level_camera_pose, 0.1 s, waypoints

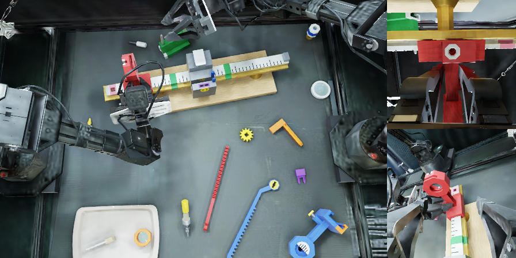R -64 663 435, -92 25 -31, -17 46 87, 65. L -155 774 347, -22 23 95, -97 -2 -22, 18. Camera 885, 0 96 27, 100 0 0
R484666359408525469483546587065 L461694337478523595403498478018

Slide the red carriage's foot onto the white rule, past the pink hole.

R484666358408525469483546587065 L465693337479525595402500478000
